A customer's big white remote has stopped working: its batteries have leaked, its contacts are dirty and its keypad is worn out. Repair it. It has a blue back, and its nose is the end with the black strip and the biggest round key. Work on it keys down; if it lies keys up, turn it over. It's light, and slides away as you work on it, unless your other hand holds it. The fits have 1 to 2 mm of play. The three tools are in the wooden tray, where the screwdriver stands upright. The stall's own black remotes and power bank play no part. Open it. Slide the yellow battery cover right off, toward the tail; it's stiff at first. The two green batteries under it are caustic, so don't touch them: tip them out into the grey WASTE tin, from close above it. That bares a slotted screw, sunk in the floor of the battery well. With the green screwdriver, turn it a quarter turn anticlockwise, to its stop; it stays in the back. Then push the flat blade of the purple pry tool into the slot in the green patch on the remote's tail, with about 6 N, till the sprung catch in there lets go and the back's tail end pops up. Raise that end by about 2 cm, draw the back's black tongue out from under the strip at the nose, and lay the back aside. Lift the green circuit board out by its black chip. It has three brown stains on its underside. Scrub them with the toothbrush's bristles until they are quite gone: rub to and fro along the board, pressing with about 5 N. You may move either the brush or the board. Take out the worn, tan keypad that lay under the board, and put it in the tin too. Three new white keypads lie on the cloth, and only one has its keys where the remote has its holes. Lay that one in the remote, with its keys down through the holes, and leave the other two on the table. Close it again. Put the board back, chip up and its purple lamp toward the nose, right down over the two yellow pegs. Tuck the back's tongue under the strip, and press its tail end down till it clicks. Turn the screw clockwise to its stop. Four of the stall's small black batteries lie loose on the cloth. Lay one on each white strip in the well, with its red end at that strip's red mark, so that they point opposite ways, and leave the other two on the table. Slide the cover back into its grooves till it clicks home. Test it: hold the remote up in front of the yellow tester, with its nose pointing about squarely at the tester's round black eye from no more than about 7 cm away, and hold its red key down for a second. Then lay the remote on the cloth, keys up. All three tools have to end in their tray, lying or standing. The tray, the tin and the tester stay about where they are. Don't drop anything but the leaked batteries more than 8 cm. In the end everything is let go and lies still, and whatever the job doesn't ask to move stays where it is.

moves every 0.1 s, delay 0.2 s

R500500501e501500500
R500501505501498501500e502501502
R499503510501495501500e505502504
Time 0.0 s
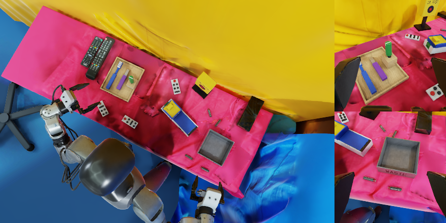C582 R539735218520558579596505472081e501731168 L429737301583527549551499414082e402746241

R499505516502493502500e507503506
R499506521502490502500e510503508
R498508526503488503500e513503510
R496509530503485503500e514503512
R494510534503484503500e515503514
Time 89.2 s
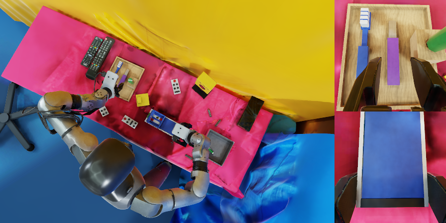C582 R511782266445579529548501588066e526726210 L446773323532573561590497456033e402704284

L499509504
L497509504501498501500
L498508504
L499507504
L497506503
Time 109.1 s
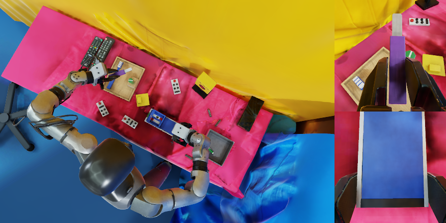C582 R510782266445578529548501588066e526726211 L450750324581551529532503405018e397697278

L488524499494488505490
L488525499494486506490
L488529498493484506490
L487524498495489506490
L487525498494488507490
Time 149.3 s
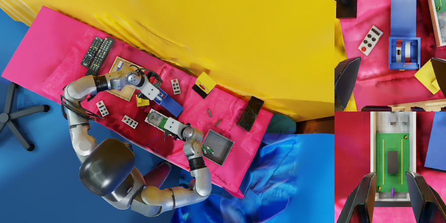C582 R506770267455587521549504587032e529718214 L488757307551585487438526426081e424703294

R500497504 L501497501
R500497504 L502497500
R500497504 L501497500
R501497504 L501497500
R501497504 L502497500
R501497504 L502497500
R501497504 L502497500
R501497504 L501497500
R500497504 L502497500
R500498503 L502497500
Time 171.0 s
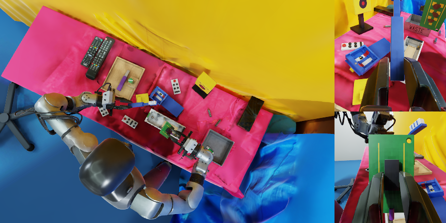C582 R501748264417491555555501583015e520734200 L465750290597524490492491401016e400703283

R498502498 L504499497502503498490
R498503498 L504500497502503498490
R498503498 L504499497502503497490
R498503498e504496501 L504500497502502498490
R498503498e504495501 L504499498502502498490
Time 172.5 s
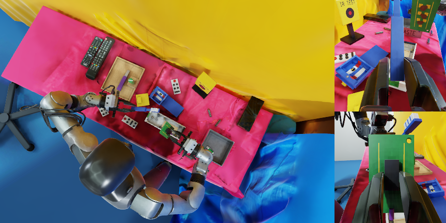C582 R500748263417491555555501584015e522733200 L468750286597518482482498402016e403706285

R499502499
R499502499
R499502499
R499502499
R499502499
R499502499
R499502499
R499502499
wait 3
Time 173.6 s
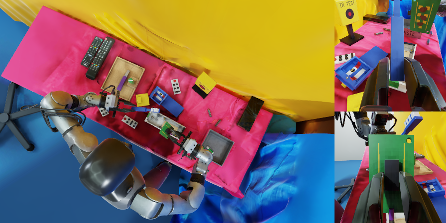C582 R500748263417491555555502584015e521733200 L468750286597518482482498402016e403706285

hold
L501505496501502503490
L502510492502504506490
L502515488503506509490
L503516486503506509490
L502515486503505508490
L502515486503505508490
L503514486502506508490
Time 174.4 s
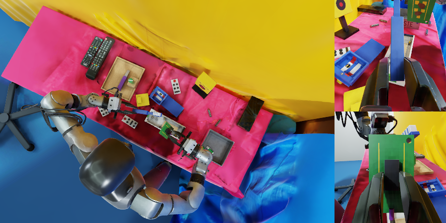C582 R500749263417490555555502584015e521733200 L469755283593528478477501403016e404706286

L503514486502506509490
L503515487503506509490
L502514487503506508490
L503514487503506508490
L503514487503505508490
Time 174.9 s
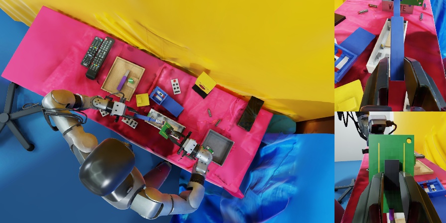C582 R500749263417490555555502584015e521733200 L470760279588539473470501404016e405706286

L503514486503505508490
L502514486503506508490
L502513487503506508490
L503513488503506508490
L502513488503505508490
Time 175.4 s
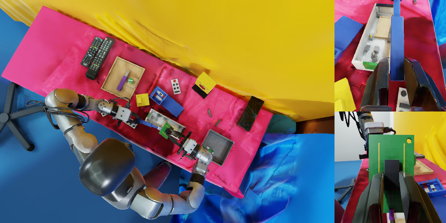C582 R500749263417490555555502584015e521733200 L471766274581550469464502407016e407706288

L502513488502505508490
L501511489502504507490
L501510490502504506490
L501509491502504505490
L501507492502504504490
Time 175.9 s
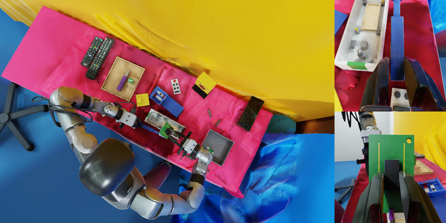C582 R500749263417490555555502584015e521733200 L472772270572561466457501410016e410707290

L501506493502503504490
L501506493502503504490
L501506492501503504490
L501505493501503504490
L500504494501502503490
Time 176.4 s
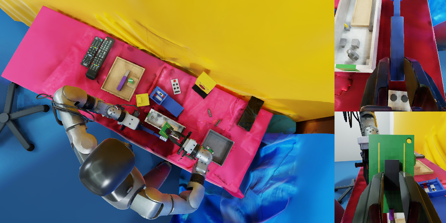C582 R500749263417490555555502584015e521733200 L473775268567565465454501411016e413708291

L500504494501502503490
L501504494500502502490
L501503494500502503490
L501503495501502503490
L501504496501502503490
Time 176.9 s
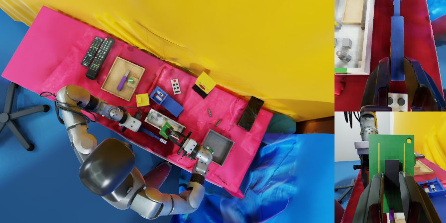C582 R500749263417490555555502584015e521733200 L473777266563569464451500413016e415709292

L501503494500502502490
L501503495501502502490
L501502497
L501502496501502502490
L501502495
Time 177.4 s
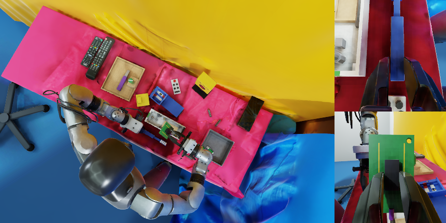C582 R500749263417490555555502584015e521733200 L473779264560572464450499414016e417710293

L502501496
L501500497
L500499497
L500499498
L500499498
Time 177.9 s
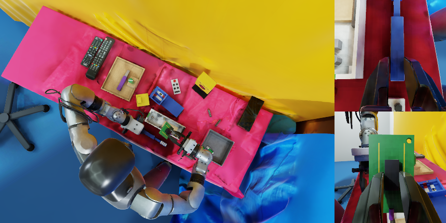C582 R500749263417490555555502584015e521733200 L473780264559573464449499414016e418710293

L500499497
L500499497
L500499497
L500499497
L500499497
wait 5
L500502500
L500504500
L501505501
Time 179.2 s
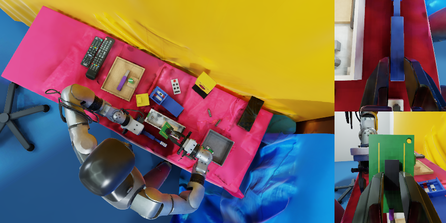C582 R500749263417490555555502584015e521733200 L473780263558573464449498414016e419710293

L501505502
L501505503
L501504502
L501504502
L501504502
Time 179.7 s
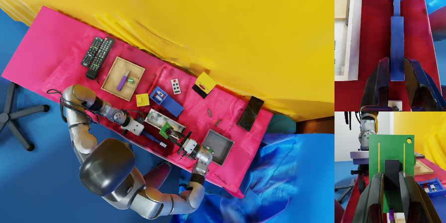C582 R500749263417490555555502584015e521733200 L473782263558573463449498414016e419712293

L501504502
L501505502
L501505502
L500506503
L500500500500500500490
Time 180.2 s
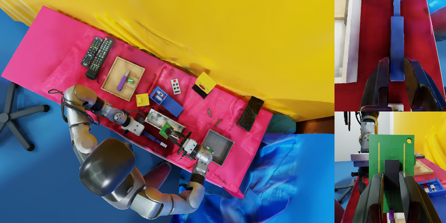C582 R500749263417490555555502584015e521733200 L474783262559572463448498414016e420713293

L500500500
L499501502
L499501502
R499501499499499499490e500499499 L499501502
R495505496495497496490e502496496 L499501502
R491512491488494491490e505491492 L499501502
R489521486481493484490e508486487 L499501502
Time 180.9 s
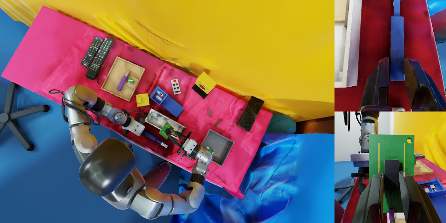C582 R500749263417491554554503584015e522733199 L474783262560571463448498414016e420713293

R489530480477492477490e509482485 L499501502
R494536476475493471490e509479483 L499501502
R502539472476495465490e509476483 L499501502
R512539471479498461490e507475483 L500501502
R521534473484499460490e506476485 L500501502
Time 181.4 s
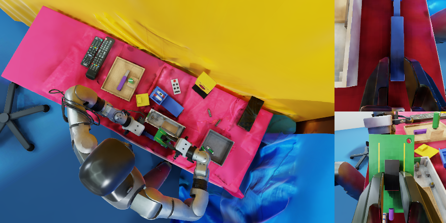C582 R497761254416537540548514587015e525725193 L474783262560571463448498414016e420713293

R526526478489500463490e504479488
R527518484493500470490e503483491
R521510490496501479490e501489494
R512505496499501489490e500495497
R506502499500501495490
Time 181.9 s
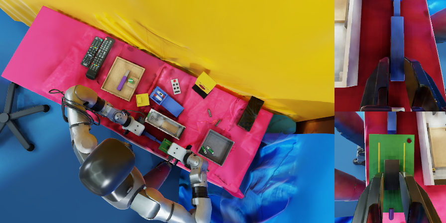C582 R504772245442576530551505586015e527717188 L474783262559571463448498415016e420713293

R505500500
R505500500
R504500500
R504500500
R504500500
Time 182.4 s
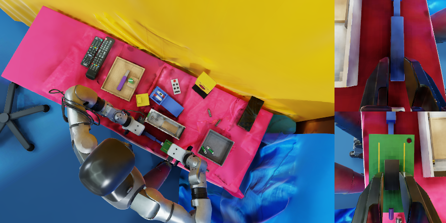C582 R506772244447579529552503585015e527716188 L474783262559571463448498415016e420713293

R504500500
R504500500
R504500500
R504500501
R504499501
R504499500
R504500500
R504500501
R504500501
R504500501
R504500501
R504500501
R504500501
R504500501
R503499501
R502499500
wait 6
